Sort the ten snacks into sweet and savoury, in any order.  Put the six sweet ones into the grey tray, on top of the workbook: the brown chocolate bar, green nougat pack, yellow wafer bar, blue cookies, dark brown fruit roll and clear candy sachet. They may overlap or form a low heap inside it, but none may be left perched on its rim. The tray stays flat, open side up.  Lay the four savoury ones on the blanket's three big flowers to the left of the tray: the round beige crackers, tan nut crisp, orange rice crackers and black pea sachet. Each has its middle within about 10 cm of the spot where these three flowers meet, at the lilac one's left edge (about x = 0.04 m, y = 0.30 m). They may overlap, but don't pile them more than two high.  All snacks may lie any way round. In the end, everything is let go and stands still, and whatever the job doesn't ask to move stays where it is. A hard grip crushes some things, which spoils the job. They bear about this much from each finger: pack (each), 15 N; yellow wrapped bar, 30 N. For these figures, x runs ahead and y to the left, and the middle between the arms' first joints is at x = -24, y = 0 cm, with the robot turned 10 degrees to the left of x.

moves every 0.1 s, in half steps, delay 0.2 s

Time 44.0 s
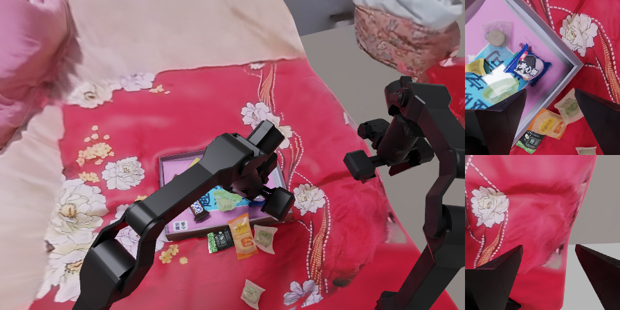C555 R580679359500600498596501528069 L510686347526596514575490435064

L506506462513576519500
L506506462513576519500
L504506459511576520500
L505506456507576523500
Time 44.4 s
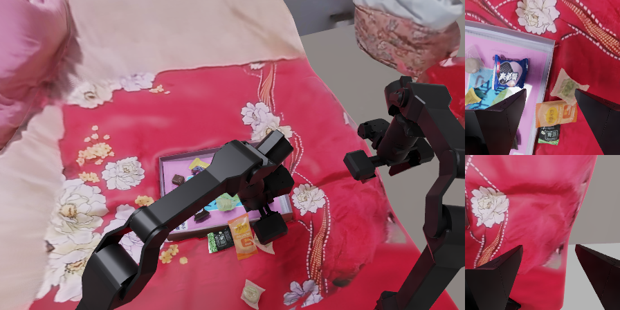C555 R580679359500600498596501528069 L511686339522597509531502405064

L506506454508574521500
L507508450509574518500
L504506468506544508500
L501502490503514503500
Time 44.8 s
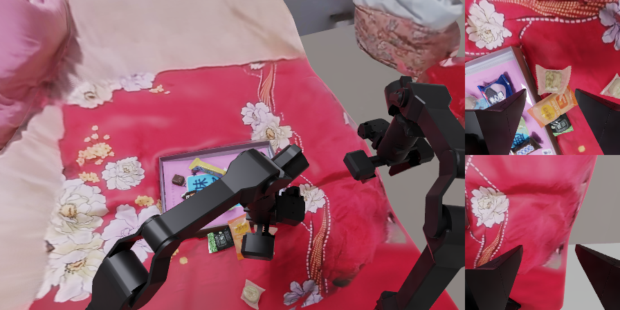C555 R580679359500600498596501528069 L512687330512599505478507403064

hold
hold
hold
hold
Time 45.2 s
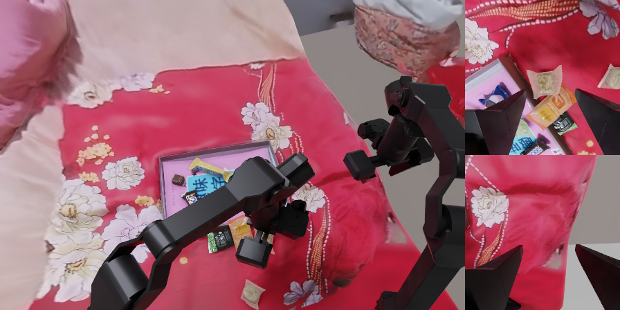C555 R580679359500600498596501528069 L512687328511599505465509407064

L503530503502496507500
L508558509504494514500
L505558510503494511500
L506540506
L503528505
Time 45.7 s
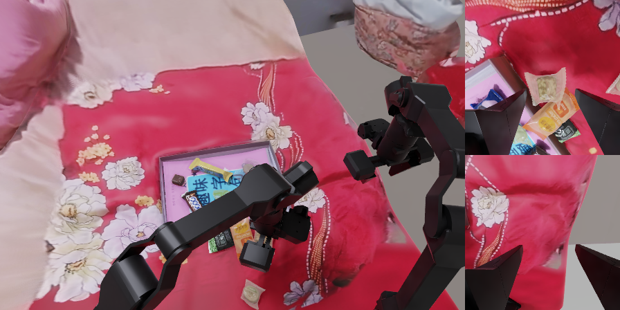C555 R580679359500600498596501528069 L513695328505600507467508406064

L501526504
L499514502
L499506502
hold
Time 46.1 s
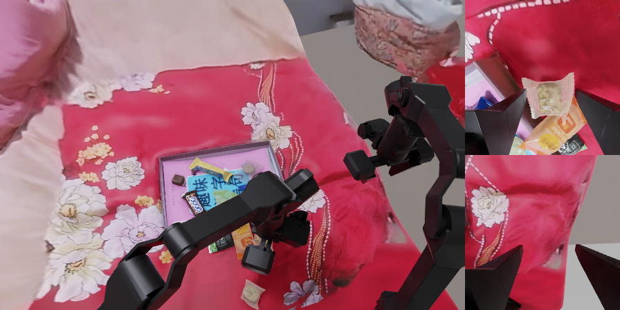C555 R580679359500600498596501528069 L514700329504600508467508406064

hold
L500498500500500500495
L500498500500500500495
L498500499500500500495
L500500500500500500495
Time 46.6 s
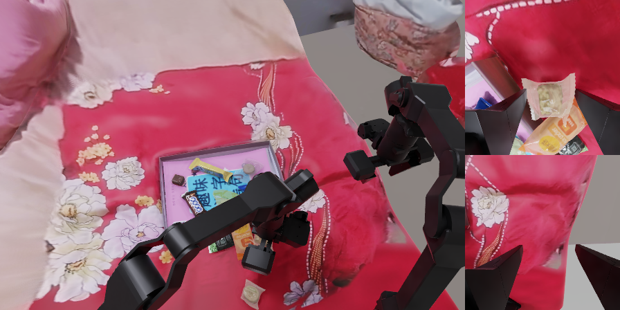C555 R580679359500600498596501528069 L514701329504600508467508406059

L498502499500500500495
L500500500500500500495
L498502499500500500495
L502498501500500500495
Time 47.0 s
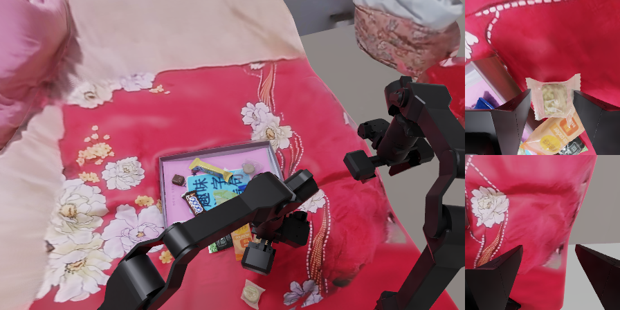C555 R580679359500600498596501528069 L514701329504600508467508406051

L501502498500500500495
L500500500500500500495
L500498500500500500495
L502498501500500500508
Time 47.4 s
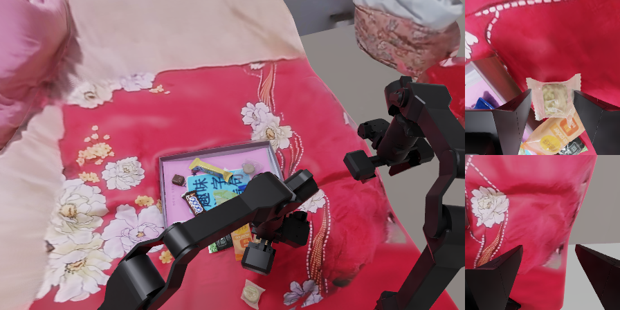C555 R580679359500600498596501528069 L514701329504600508467508406050

hold
hold
hold
hold
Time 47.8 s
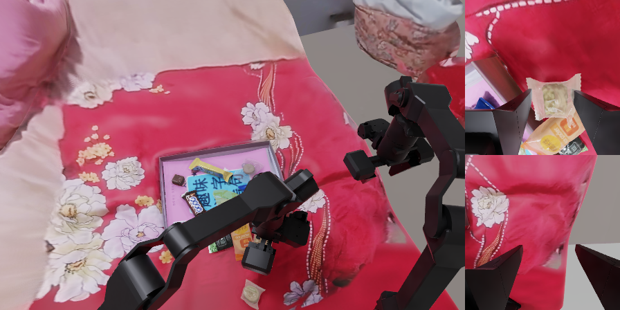C555 R580679359500600498596501528069 L514701329504600507467508406049

L500468500503500497500
L500440500504500493500
L472412502504494495500
L446404500501486498500
L403444497494478505500
L375486493489474507500
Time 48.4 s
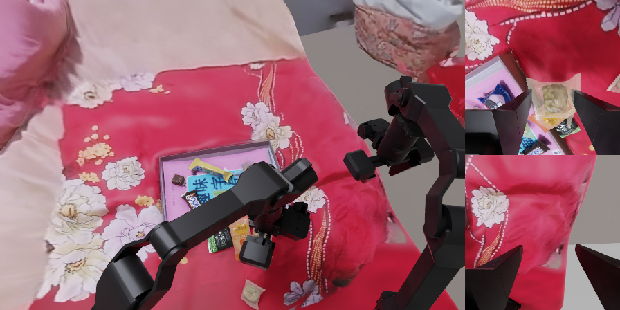C555 R580679359500600498596501528069 L511688329507599510470511405050

L361508495490470505500
L363506495493468502500
L364502493496466501500
L361504495496466501500
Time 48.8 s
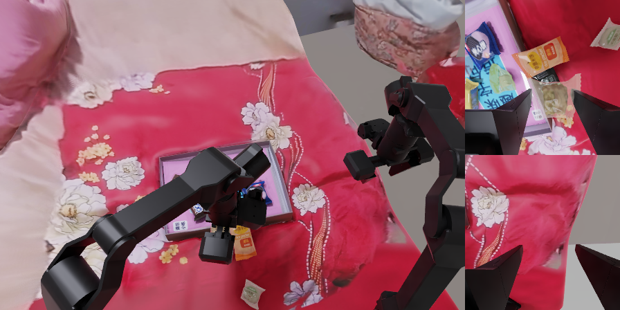C555 R580679359500600498596501528069 L486683328502600505488505401050

L365502496496466501500
L365504496496464501500
L364504493496466501500
L364504492496468501500
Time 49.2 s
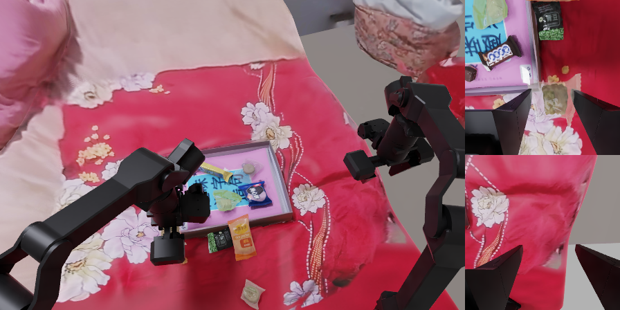C555 R580679359500600498596501528069 L459683327500600502513502401050

L364504493496468501500
L366504494496470501500
L376524495496474501500
L387544494496478501500
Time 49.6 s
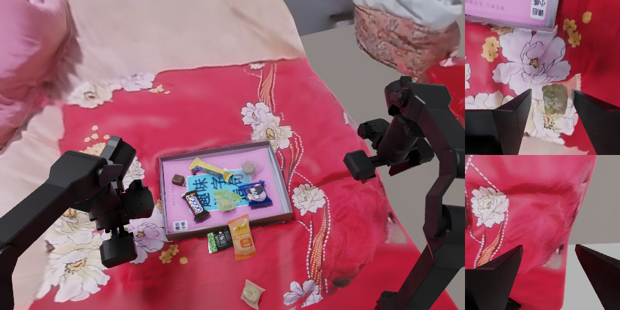C555 R580679359500600498596501528069 L432684326500600499535499406050

L434568496497486501500
L477578499500492500500
L500566500
L500546500
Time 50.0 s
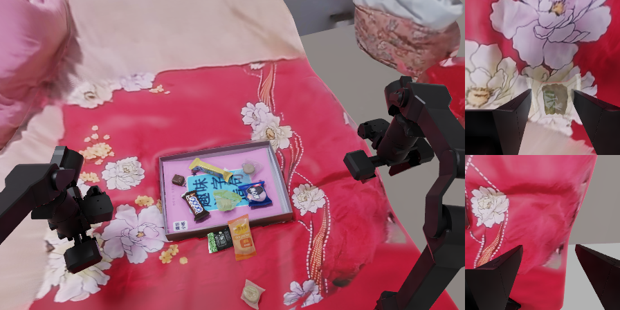C555 R580679359500600498596501528069 L414693325500600496547497412050

L500522500
L501506498
hold
hold
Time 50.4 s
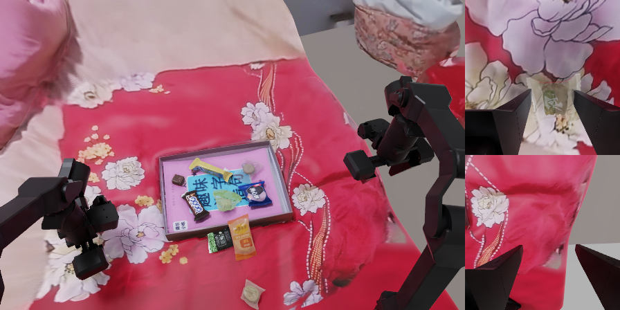C555 R580679359500600498596501528069 L414701324500600497548497412050

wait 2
L500500500500500500514
L501498498498500499513
L502460501500498500507
L502424501
L548422500500480500500
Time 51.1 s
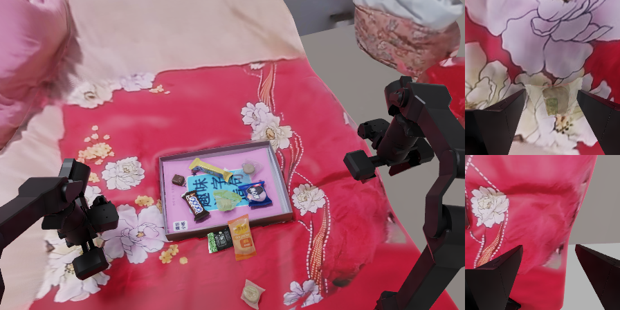C555 R580679359500600498596501528069 L414700325500600496548497412063

L594436500500462500500
L627466502499448502500
L634486500500444500500
L640500500502442501500
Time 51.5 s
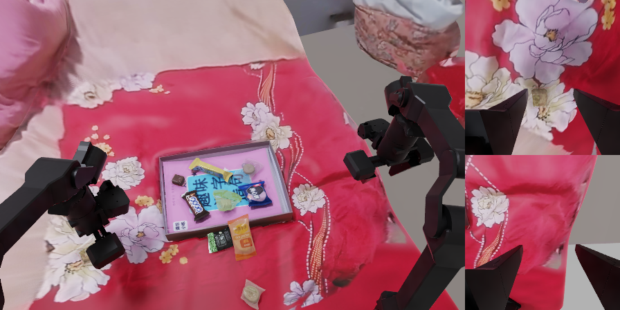C555 R580679359500600498596501528069 L426687325499600496563497422060

L642500500502436501500
L640500500500434500500
L640498500500434500500
L640498500500436500500
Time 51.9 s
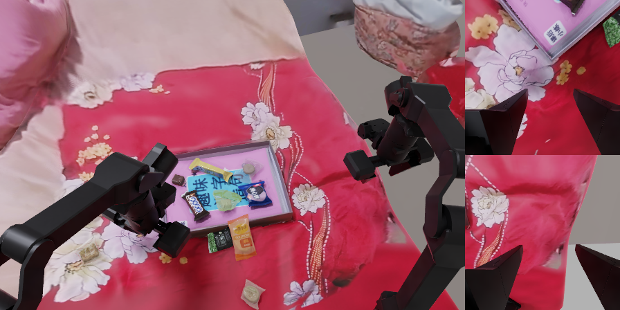C555 R580679359500600498596501528069 L454687325498600496589500454060

L640498501502438501500
L636498500500444500500
L634500502500452500500
L607500500500464500500
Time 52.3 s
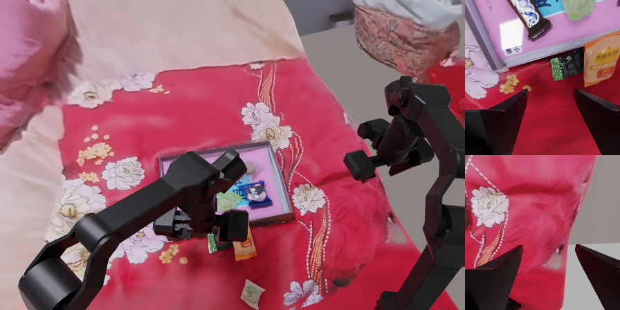C555 R580679359500600498596501528069 L482688325498600496600502497060

L584500499502476501500
L544500501500488500500
L515498500
hold
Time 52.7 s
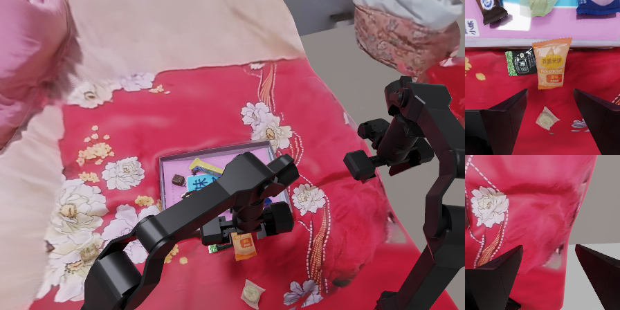C555 R580679359500600498596501528069 L502688324497600496598504519060

hold
hold
hold
hold
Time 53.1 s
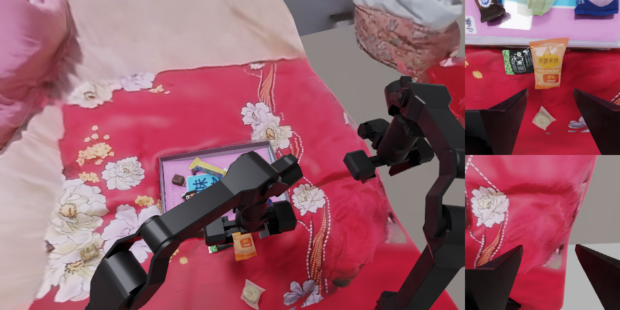C555 R580679359500600498596501528069 L503688325497600496598504521060

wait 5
L496530505502500501496
L495560509
L496562507
L499544502500500500505
L500530500
L498526499
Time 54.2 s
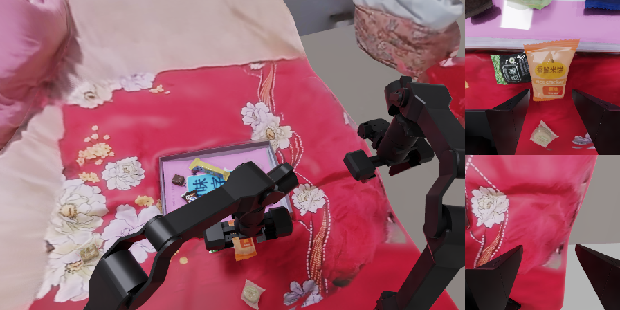C555 R580679359500600498596501528069 L502698326497600497598504521055

L500516500
L501506498
hold
hold
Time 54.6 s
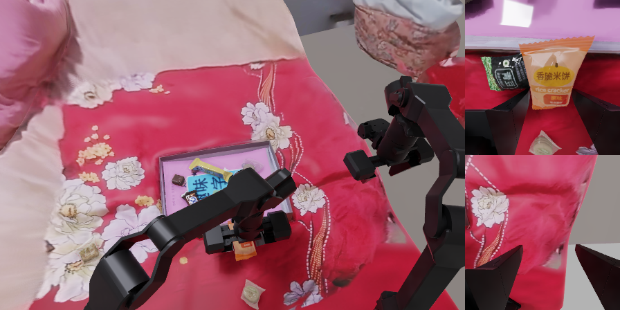C555 R580679359500600498596501528069 L502702326497600497598504520055

hold
L498500499500500500495
L500500500500500500495
L501500498500500500495
L500500500500500500495
L500500500500500500495
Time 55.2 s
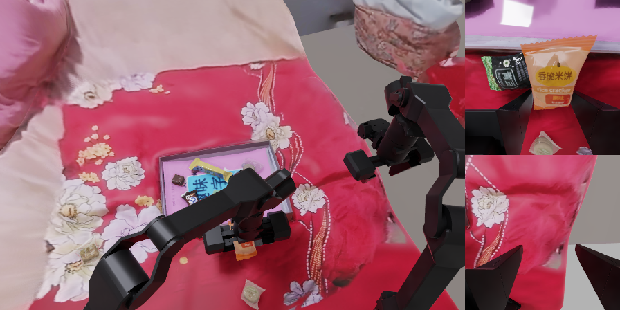C555 R580679359500600498596501528069 L502702326497600496598504520048

L502500501500500500495
L500500500500500500495
L500500500500500500495
L500502500500500500508
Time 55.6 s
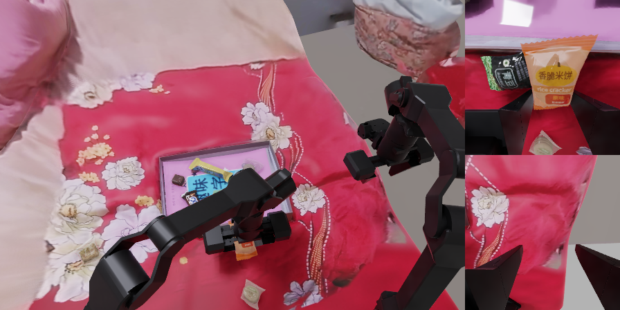C555 R580679359500600498596501528069 L502702326497600496598504520044

hold
hold
hold
hold
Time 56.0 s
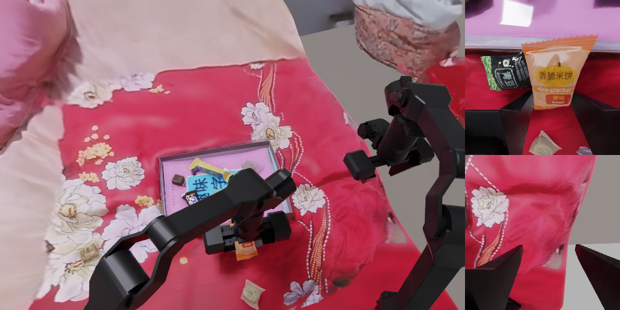C555 R580679359500600498596501528069 L502702326497600497598504520043

L500466500
L501434498
L471410506
L440408513
L399446521
L373482525500498500500
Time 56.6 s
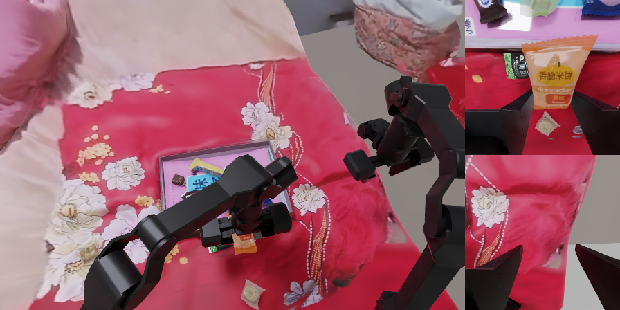C555 R580679359500600498596501528069 L499689326497600496598504520043

L362502526
L362502526
L364500527501498498500
L364502527
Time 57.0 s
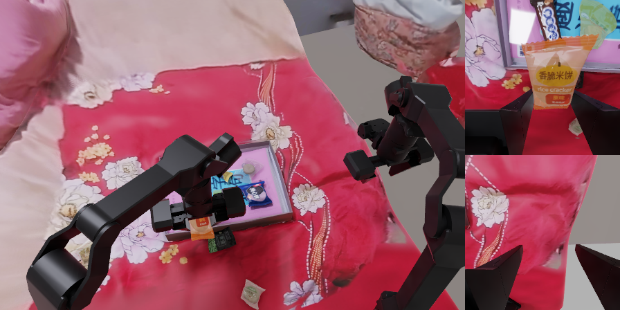C555 R580679359500600498596501528069 L474684331498600496598503522043

L362502526
L363502524
L362502526500498500500
L362502526
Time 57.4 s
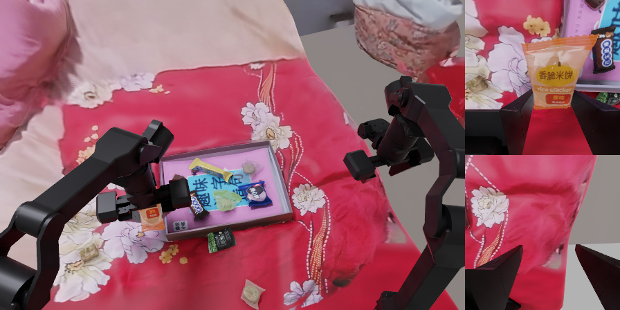C555 R580679359500600498596501528069 L446684336499600496597502522043

L371520525
L380538523
L429564514
L472580504499498502500
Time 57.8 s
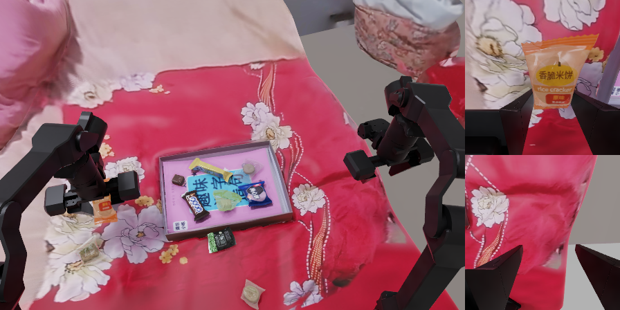C555 R580679359500600498596501528069 L420686342500600496597501523043

L498568499
L501546498
L500522500
L498508499
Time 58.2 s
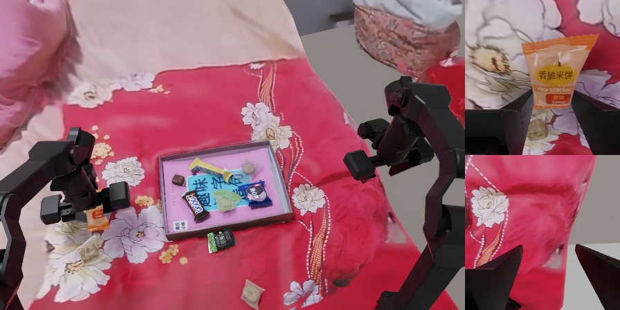C555 R580679359500600498596501528069 L414699343500600496597501524043

hold
hold
hold
L500496500500500500524
L500494500500500500524
